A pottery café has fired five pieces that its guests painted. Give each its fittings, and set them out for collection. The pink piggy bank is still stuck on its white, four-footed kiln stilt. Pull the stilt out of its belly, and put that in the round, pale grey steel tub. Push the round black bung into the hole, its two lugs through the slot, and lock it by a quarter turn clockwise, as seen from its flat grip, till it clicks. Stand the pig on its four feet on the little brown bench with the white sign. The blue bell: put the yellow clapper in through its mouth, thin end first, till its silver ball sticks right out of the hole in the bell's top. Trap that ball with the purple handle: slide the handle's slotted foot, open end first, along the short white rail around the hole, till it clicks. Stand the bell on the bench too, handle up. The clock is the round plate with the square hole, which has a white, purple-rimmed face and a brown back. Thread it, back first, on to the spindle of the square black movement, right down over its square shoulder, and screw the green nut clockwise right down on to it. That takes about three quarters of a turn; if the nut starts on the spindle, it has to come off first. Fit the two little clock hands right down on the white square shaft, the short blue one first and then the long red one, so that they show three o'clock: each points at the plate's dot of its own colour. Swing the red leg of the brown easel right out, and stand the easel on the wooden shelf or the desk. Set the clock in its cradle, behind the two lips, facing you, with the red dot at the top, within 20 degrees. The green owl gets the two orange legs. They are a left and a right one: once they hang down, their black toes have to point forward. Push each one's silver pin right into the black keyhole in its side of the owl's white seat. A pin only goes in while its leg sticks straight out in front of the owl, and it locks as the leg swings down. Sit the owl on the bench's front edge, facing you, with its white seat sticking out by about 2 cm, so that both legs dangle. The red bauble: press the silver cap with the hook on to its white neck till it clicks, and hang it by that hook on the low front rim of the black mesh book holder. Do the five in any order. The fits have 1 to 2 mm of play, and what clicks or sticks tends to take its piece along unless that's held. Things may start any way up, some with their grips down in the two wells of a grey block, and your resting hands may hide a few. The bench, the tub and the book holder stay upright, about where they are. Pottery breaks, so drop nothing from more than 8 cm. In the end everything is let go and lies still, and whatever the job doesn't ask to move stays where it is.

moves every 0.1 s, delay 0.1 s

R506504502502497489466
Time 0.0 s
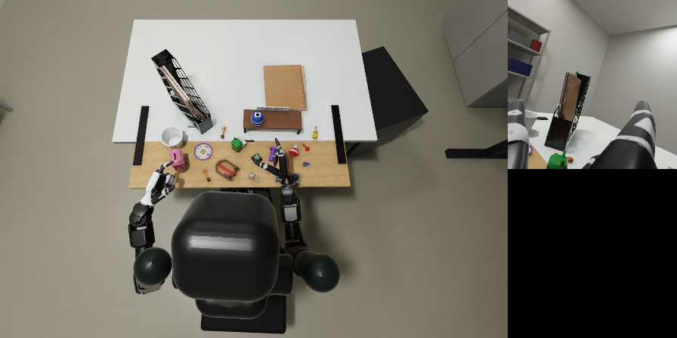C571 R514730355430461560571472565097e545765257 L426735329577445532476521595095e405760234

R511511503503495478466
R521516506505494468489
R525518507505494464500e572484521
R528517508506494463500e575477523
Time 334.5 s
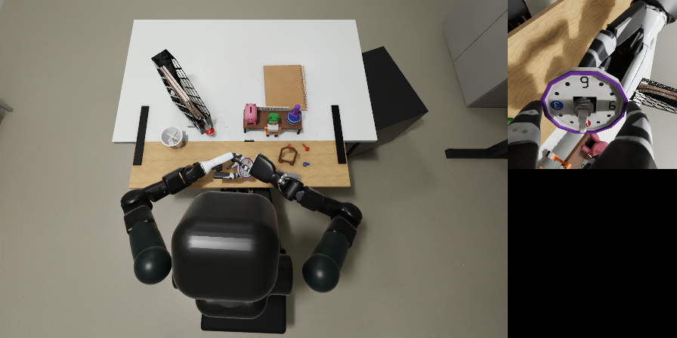C571 R494744340442563552438424522076e588739288 L493749339592491463538500593037e395736299

R499500500494505503490
R498500498495505502490
R498499499
hold
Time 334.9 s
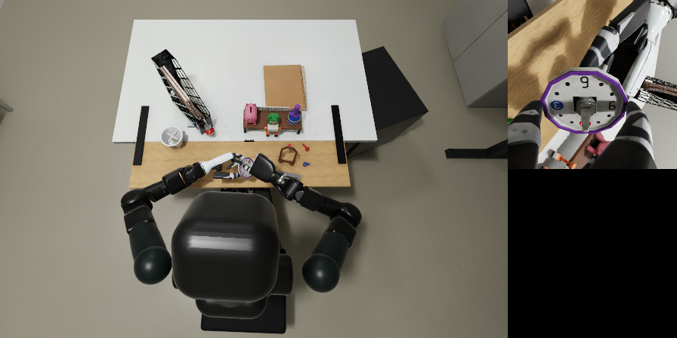C571 R495745341444564552439425527076e587739288 L493750340592491463537501593037e395736299

hold
hold
hold
R501499500500500501524
R500499500500500501524
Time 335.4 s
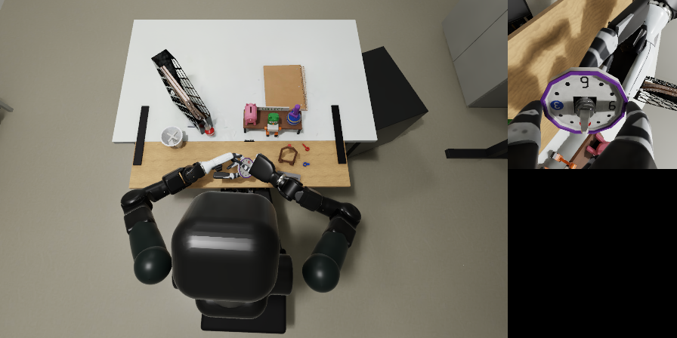C571 R494745341444564552440425527076e587739288 L493750340592491463537501593037e395736299

R500500499500500500518
R500500499500500500505
hold
hold
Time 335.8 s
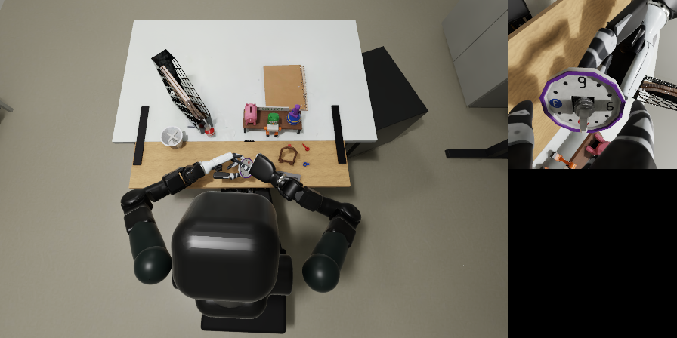C571 R494745341444564552440425527088e588739288 L493750340592491463537501593037e395736299

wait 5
R514484498
R527468497499500498500
R543490509492501488500
R552516523486502480500
R549534531481503475500 L485499486e487505482
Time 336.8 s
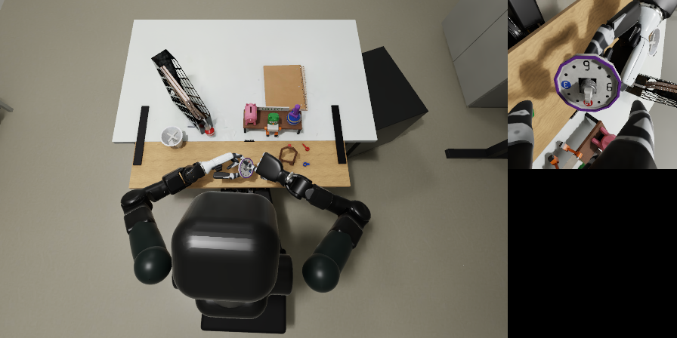C571 R503741339447573544435432534088e594732290 L493750340592491463537501593037e394736298

R541539531479503473500 L470498472501500500490e472504467
R527537527480503473460 L463502468
R514532525481503475460 L465506469
R498524520484502480482 L474504476
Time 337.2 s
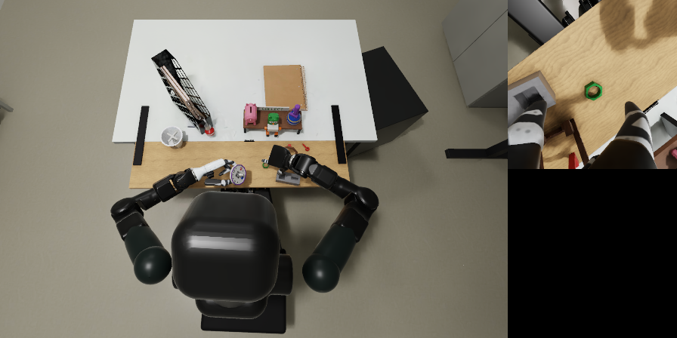C571 R522763348486598513419481556052e592719301 L482749329592491462538499592037e386736289

R487518516487501484500 L481502483
R480512510491500489500 L490501492e495504484
R477508506495500494500e468486522 L496500497e500507489
R482502502498499498500e483487514
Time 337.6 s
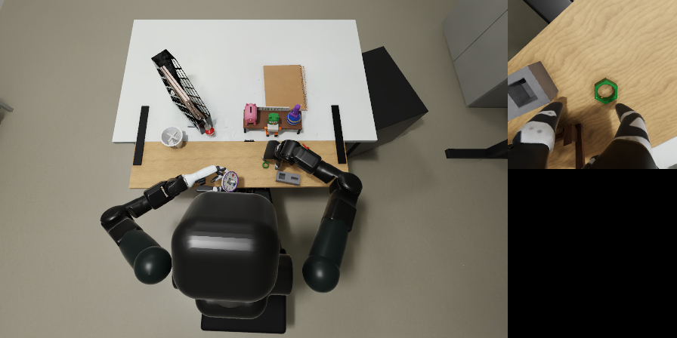C571 R520770352503600498419504559052e581716311 L477749325592492462538499593037e381736283

R491494505
R495493504
R499497502
R499498501
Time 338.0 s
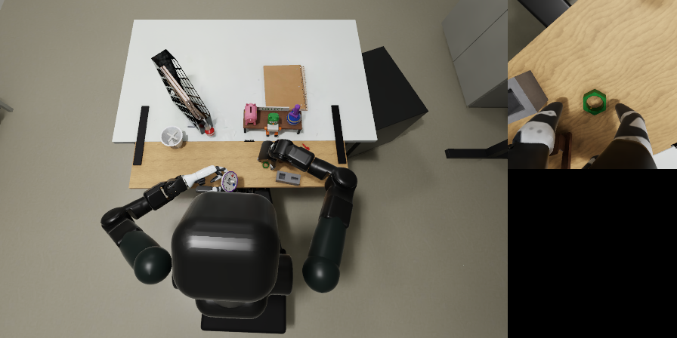C571 R516771352505600497418505557052e577713314 L476750325592491463537500593037e381737282

R499498501
hold
hold
hold
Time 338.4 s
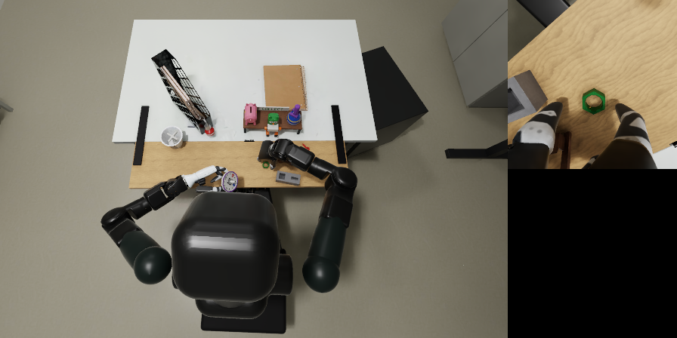C571 R516770352504600497418505558052e577713314 L477749325592491463537500593037e381737282

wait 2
R500506500
R501510501500499500500
R501512500
R502512499
R502512498499498499500e499497502
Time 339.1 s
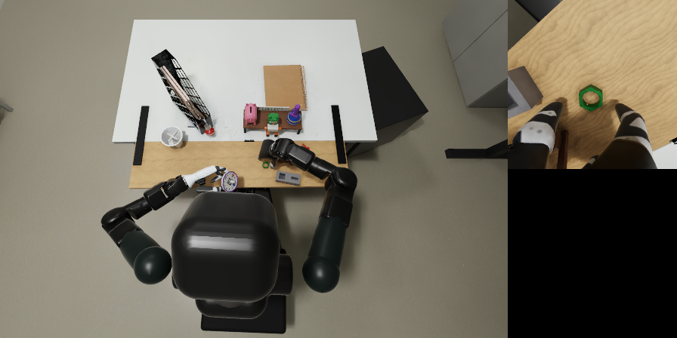C571 R517772354503600498419504558052e577713314 L477749325592491463537500593037e381737282

R501512499e499495502
R501505501
R499502503
R499505501
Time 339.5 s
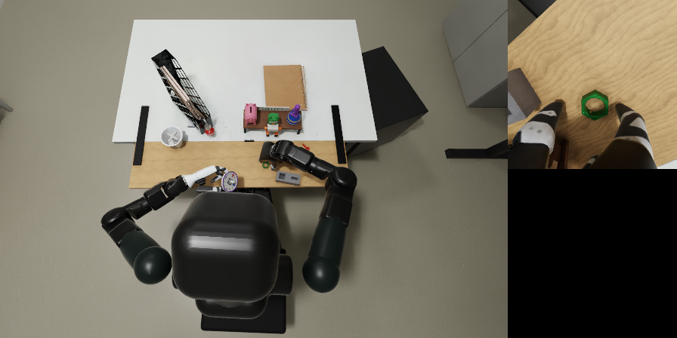C571 R518776353504600497418505557052e577713314 L477749325592491463537500593037e381737282

R499504500
R499503498
R500502498
R500502498
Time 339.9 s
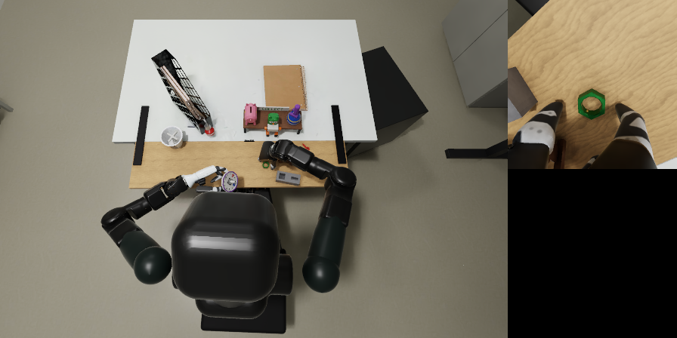C571 R517776354504600497418505557052e577713314 L477749325592491463537500593037e381737282

R500502499
R500503499
R500502499
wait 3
R500500500500500500460
R500500500500500500460
R500500500500500500478
R500500500500500500480
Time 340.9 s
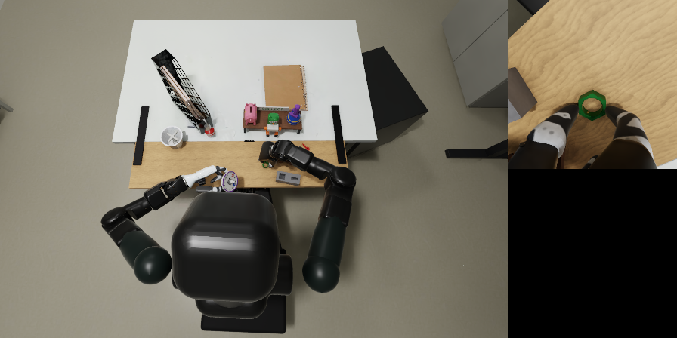C571 R517776354504600497418505557026e577713314 L477749325592491463537500593037e381737282

R500500500500500500480
R500500500500500500480
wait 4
R502479499501500500490 L518500509496501502490
R504457499502500501490 L537499518493501503490
R514441499512499503490 L551493523492502502490
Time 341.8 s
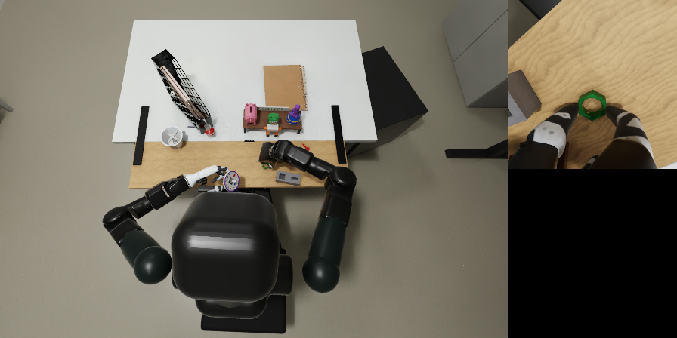C571 R516771351504600496417505555026e580711313 L482752328593493464537507593037e385738286

R528436502521499504490 L556491523492503502490
R538442494527495505490 L549491521494503502490
R543449491531493505490 L543492517495502502490e537504527
R539459486531488505490 L530494513496501502490e528503518
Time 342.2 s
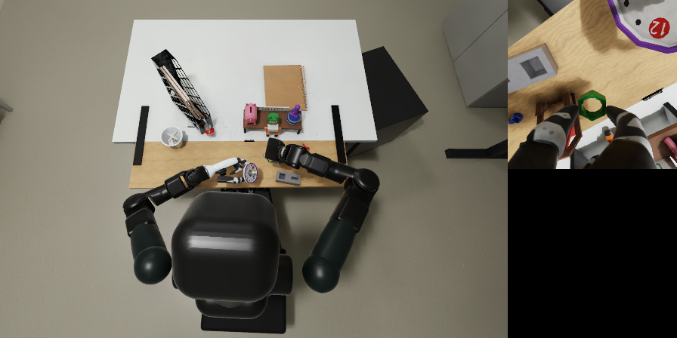C571 R522749351496596528413483547026e593703308 L499750334592493462538517591037e397740297

R537470484529485504490 L522494509497501500490
R532480484526482502490 L512495506
R530488484524481500490 L504498504
R526498486520479498490
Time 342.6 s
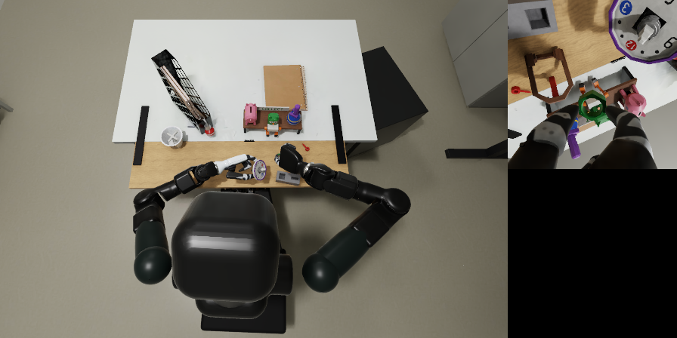C571 R530735346477573564407463509026e611700291 L506749337592493461539520590037e405740301

R523505488518477496490
R517511490516475495490
R513515490514474494490
R504519491512472493490
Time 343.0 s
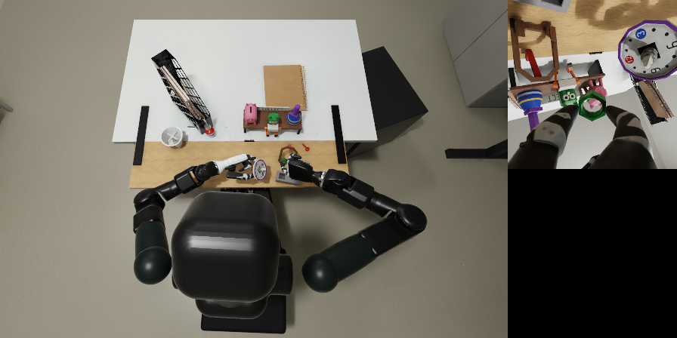C571 R533734340452555568412472461026e619699279 L506749337592493462539520590037e405740301

R497520493511470493490
R490523495508469492490e485503525
R484525496507468491490e478504534 Le498495504
R478528499507468491490 Le498495504
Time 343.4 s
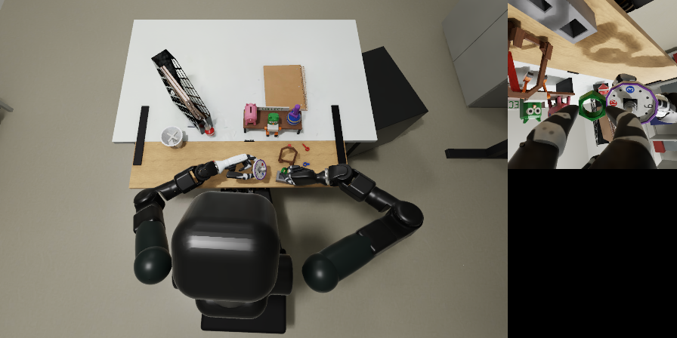C571 R534746334433556549436489424026e616700283 L506748337592492462539521590037e405740301

R473532499505469491490
R467529500502476493490
R463520502501483495490
R467504503501491499490e473496527
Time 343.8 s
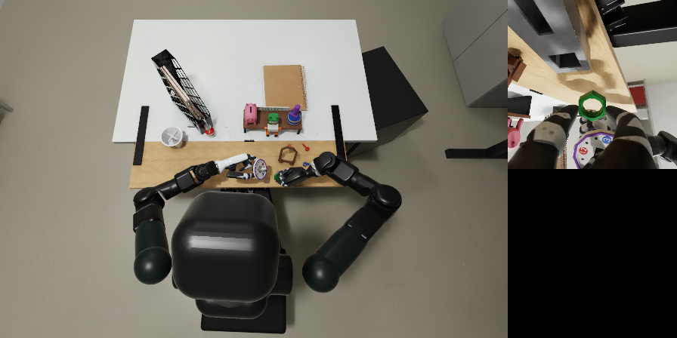C571 R527760333428565525466499406026e606704296 L506748337592493462539521590037e405739302

R472491502501496501490e483489519
R482486506502499502490
R492490506
R497496502
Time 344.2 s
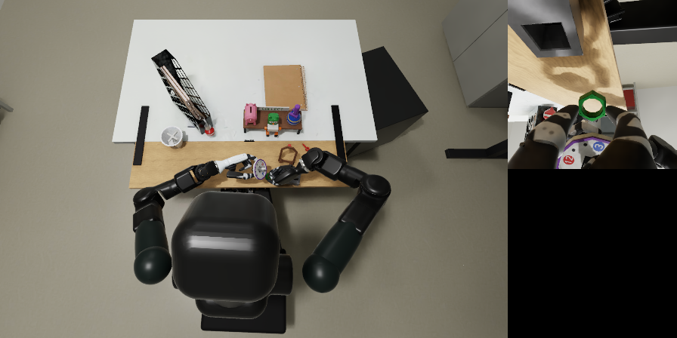C571 R519760334427565521473500404026e599703304 L506748337592493462539520590037e405739302

R498497501
R499498502
R499498502
R499498501
hold
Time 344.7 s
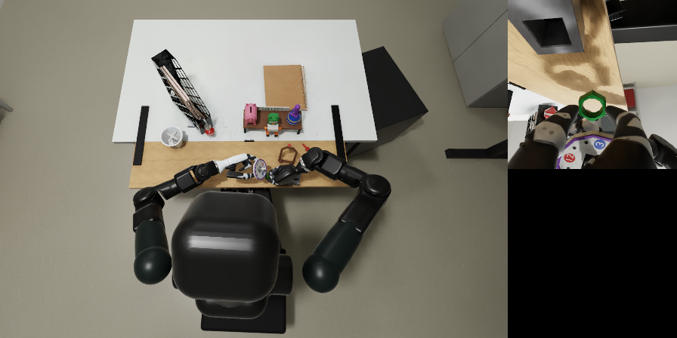C571 R518759335427565521472500404026e599702304 L506748337592493462539520590037e405739302

hold
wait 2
R501496500500501499490
R503492500500502499490
R499491501
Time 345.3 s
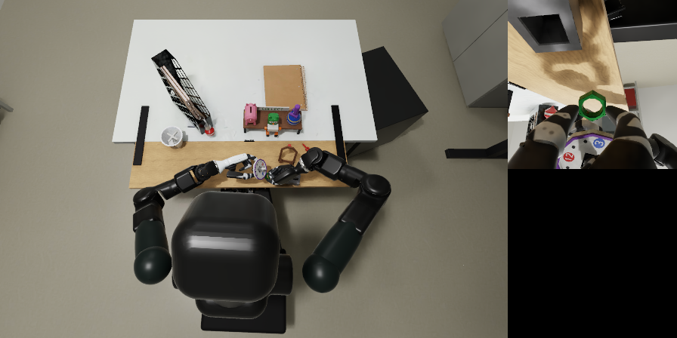C571 R518759334427565521471499404026e599702304 L506748337592493462539520590037e405739302

R497493502500500500490e497488505
R496495501e496488507
R496494503
R497493504
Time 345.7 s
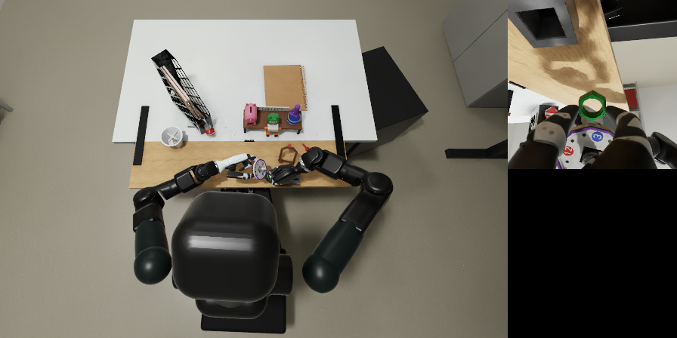C571 R518757334428566521470498405026e599699305 L506748337592493462539521590037e405739302

R498496502
R499498501
hold
hold
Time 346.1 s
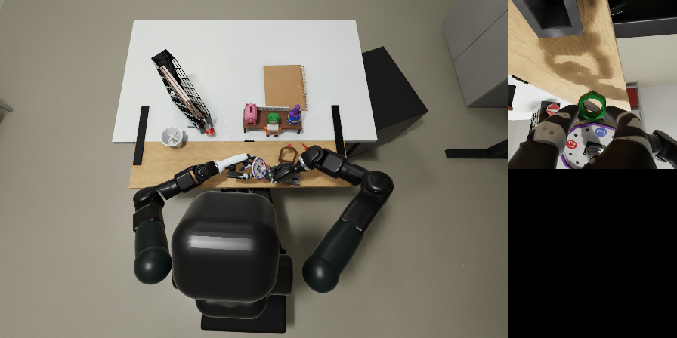C571 R517755335428566522470499405026e600697305 L506748337592492462539520590037e405739302

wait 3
R514493497504497498490
R530486494507494497490
R522465497514488497490
R510450504520485496490
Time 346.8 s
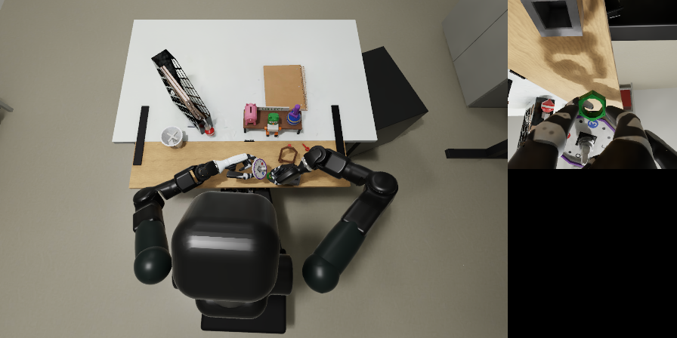C571 R521752332428566521477505403026e601693304 L506748337592492462539520590037e405739302

R493451507524481496490e495454507
R485463508525480496490e487458511
R483482508521484496490
R481495506517487498490
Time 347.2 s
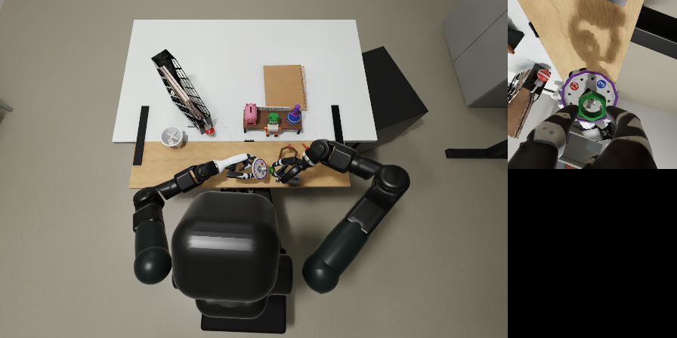C571 R520738335427564523501534406026e601680305 L506748337592492462539520590037e405739302

R484506504508493499490
R487511503e485495511
R492508502e489493507
R496501502
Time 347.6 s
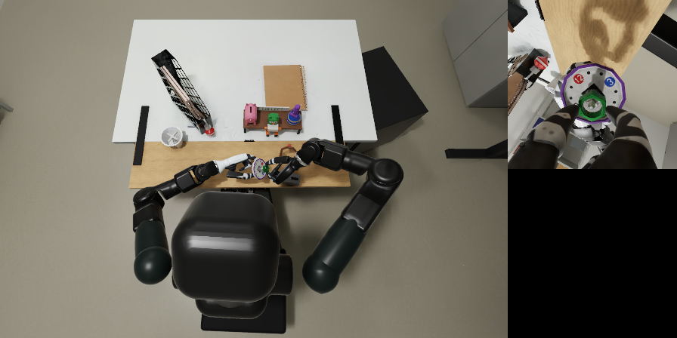C571 R515740335426564522510543410026e597678309 L506749337592493462539521590037e405739302

R498497502
hold
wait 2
R498502500
R496504498500501500490
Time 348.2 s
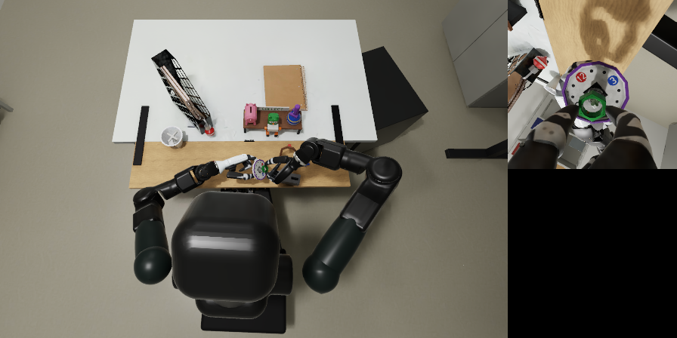C571 R514740336426563522510544411026e595677310 L506749337592493461539521590037e405739302

R495505496500502499490
R497504497e496495502
R499502497e497495502
hold
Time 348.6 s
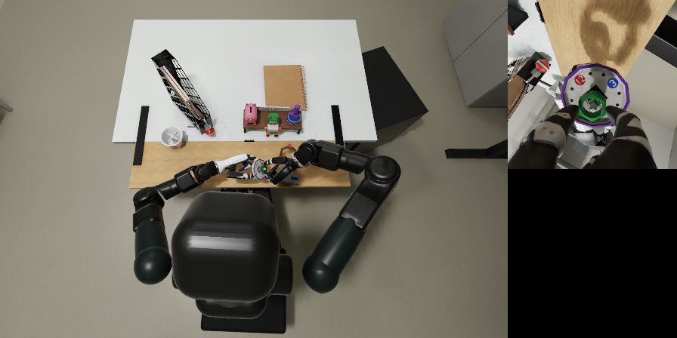C571 R513741336427564525508543410026e595677310 L506749337592493462539521590037e405739302

R499498499
hold
hold
hold
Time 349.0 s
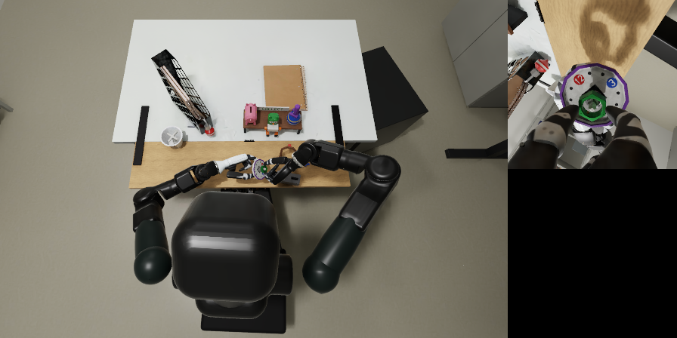C571 R513741336427564524509544410026e594676310 L506749337592493462539521590037e405739302

hold
R501501501500499501490
R501501502499498501490
R500502503
R498503503
R496504500
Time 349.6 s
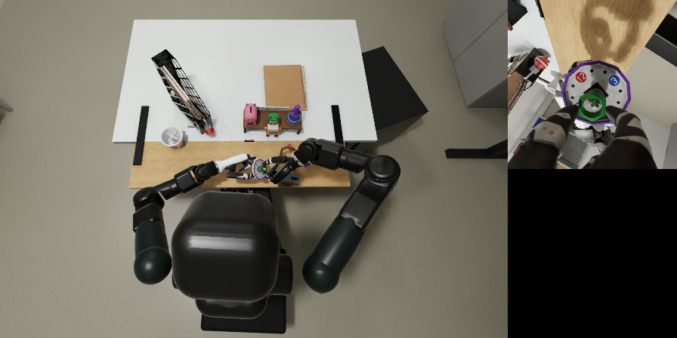C571 R513740336426563523510544411026e594676311 L506749337592493462539521590037e405739302

R496506499e493496504
R495507499e493496504
R494504501
R494504502
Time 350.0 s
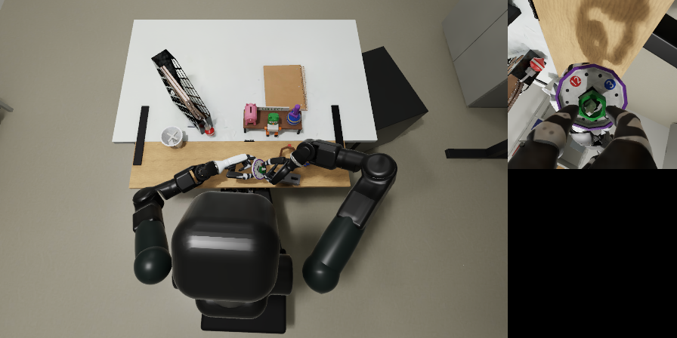C571 R512743336426564522510543410026e592676312 L506749338592493462539521590037e404739302

R494506500
R496505499
R500500500
R500500500
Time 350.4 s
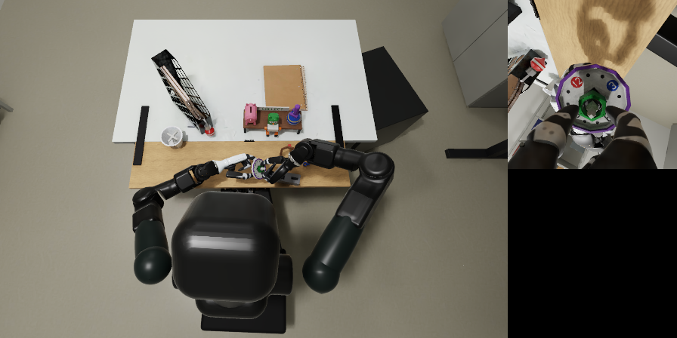C571 R510743337426563522510543410026e591677313 L506749338592493462538521590037e404739302

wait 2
R500502500489509502490 L500501499502498500490
R499502500479517503490 L499501500503496500490
R500503501475521504490 L500501499503497499490
R501503503475521504490 L501500497504497499490
R501503503475521505490 L501500497504497499490
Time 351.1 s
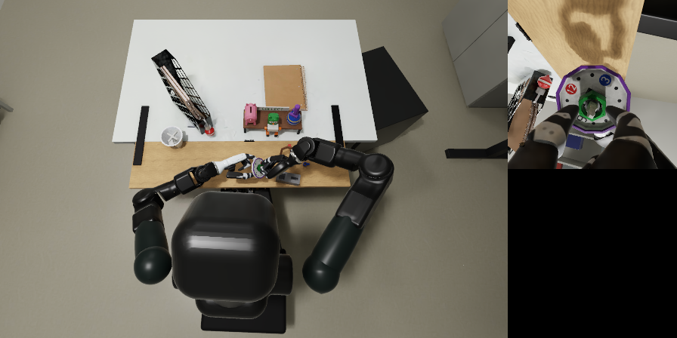C571 R510743338428566522481512403026e592679312 L506749339594494467533516593037e404740301

R501504502475522505490 L502500497504497499490
R501505501475522505490 L502501497504497499490
R502505502475521504490 L502501497504498499490
R502505501474521504490 L502501496504498499490
